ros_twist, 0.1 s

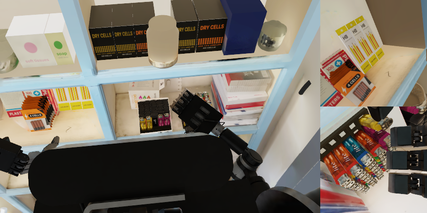R 509 -162 84, 55 -17 -82, -84 -13 -53, 20, tips -111 -70 127, -96 -95 120, -71 -112 123, -49 -130 117. L 422 439 151, 94 -3 -35, -3 -100 1, 114, tips -112 41 144, -161 174 130, -136 196 129, -109 216 122. Camera -121 -19 950, 63 -4 -78, -9 -100 -2

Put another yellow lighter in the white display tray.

right_twist: {linear: {x: 0.007, y: 0.001, z: -0.021}, angular: {x: 0.01, y: 0.53, z: -0.15}}
right_gripper: {position: 0.021}
right_thumb: {thumb_x: 0.000, thumb_y: 0.000, thumb_z: 0.000}
right_index: {index_x: 0.011, index_y: 0.014, index_z: -0.006}
right_middle: {middle_x: 0.000, middle_y: 0.000, middle_z: 0.000}
right_ring: {ring_x: 0.000, ring_y: 0.000, ring_z: 0.000}
left_twist: {linear: {x: 0.000, y: 0.000, z: 0.000}, angular: {x: 0.00, y: 0.00, z: 0.00}}
left_gripper: {position: 0.114}
left_thumb: {thumb_x: 0.000, thumb_y: 0.000, thumb_z: 0.000}
left_index: {index_x: 0.000, index_y: 0.000, index_z: 0.000}
left_middle: {middle_x: 0.000, middle_y: 0.000, middle_z: 0.000}
left_ring: {ring_x: 0.000, ring_y: 0.000, ring_z: 0.000}
